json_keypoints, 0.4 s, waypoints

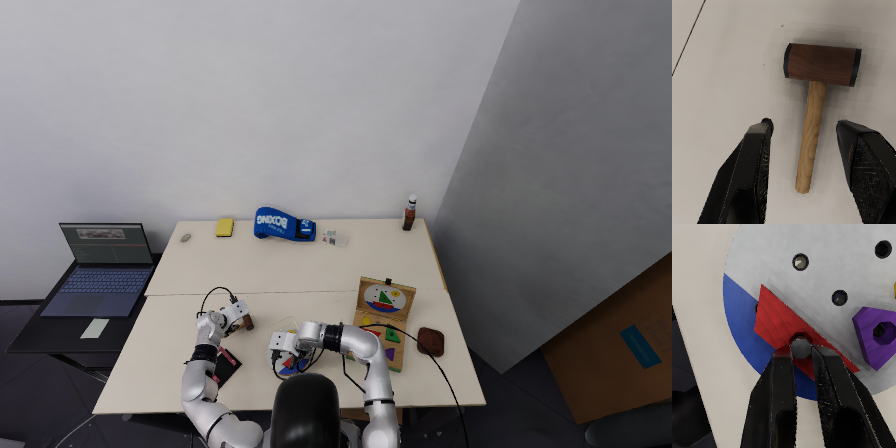R 252 71 98, 4 29 -96, 98 -17 -1, 11. L 382 296 70, 43 -11 -90, -77 -56 -30, 35. Camera -62 -44 1023, 69 -2 -73, -3 -100 0
{"right": {"points": [246.6, 36.3, 212.9, 236.3, 73.7, 98.2, 266.8, 68.3, 97.9]}, "left": {"points": [331.0, 309.1, 177.4, 361.0, 280.3, 61.5, 403.7, 311.3, 78.1]}}

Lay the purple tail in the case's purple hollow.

{"right": {"points": [246.4, 36.8, 212.8, 230.4, 75.5, 98.3, 272.8, 67.7, 97.8]}, "left": {"points": [331.0, 309.1, 177.4, 360.7, 280.1, 61.4, 403.9, 311.5, 78.1]}}
